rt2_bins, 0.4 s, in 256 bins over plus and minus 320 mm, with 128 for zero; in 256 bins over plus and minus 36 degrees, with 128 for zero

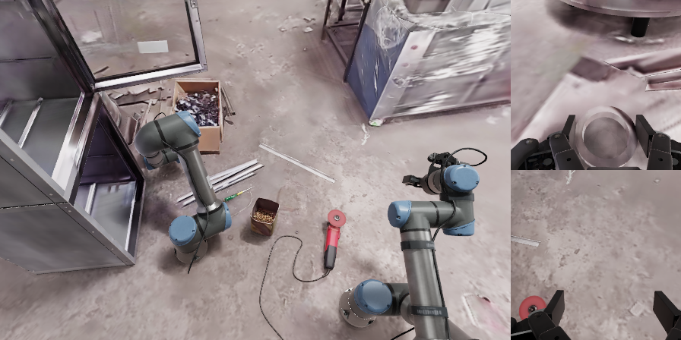R 379 -443 424, 48 -1 -88, -1 -100 1, 88. L 414 881 52, -16 77 -62, 98 21 -1, 63. Camera -365 -62 1357, 54 19 -82, 33 -94 0

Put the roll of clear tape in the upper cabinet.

0 128 128 128 128 128 128 0 134 111 173 153 128 110 189
